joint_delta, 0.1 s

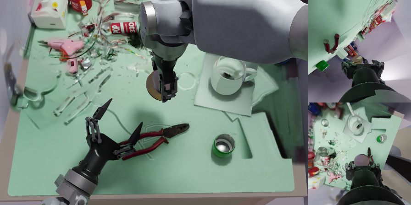R joints 46 80 -106 82 -120 27 49, 505 -41 157, -3 7 -100, -97 -23 1, 77. L joints 90 -70 -12 -100 -147 23 10, 446 41 148, 84 -53 11, 34 68 65, 101. Camera 89 -17 1030, 39 -1 -92, -2 -100 0

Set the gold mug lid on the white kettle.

R529555438512406493520482 L522510493485497505506501
